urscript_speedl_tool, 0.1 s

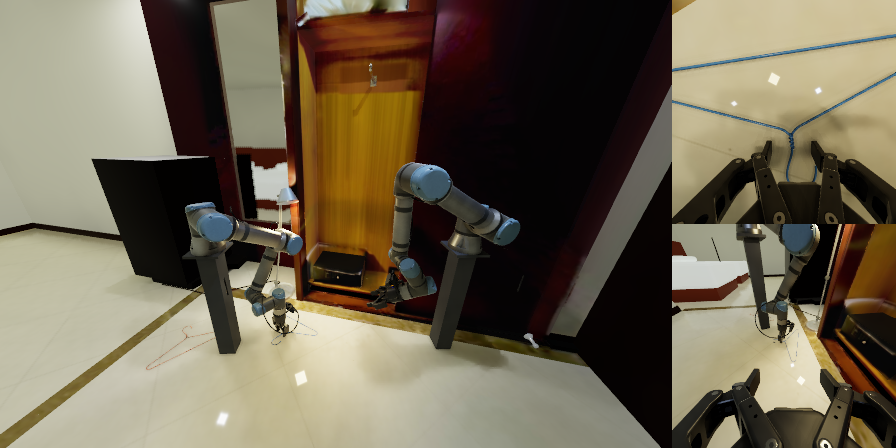R 177 733 867, -81 50 31, 35 0 94, 88. L -339 1140 1027, 0 100 -1, 78 0 -62, 62. Camera 1154, 0 35 94, 100 -1 0

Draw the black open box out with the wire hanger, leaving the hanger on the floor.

speedl(in_tool([0.000, 0.000, 0.000, 0.00, 0.00, 0.00]), a=5) # right
rq_move(0) # right
speedl(in_tool([0.000, 0.000, 0.000, 0.00, 0.00, 0.00]), a=5) # left
rq_move(75) # left
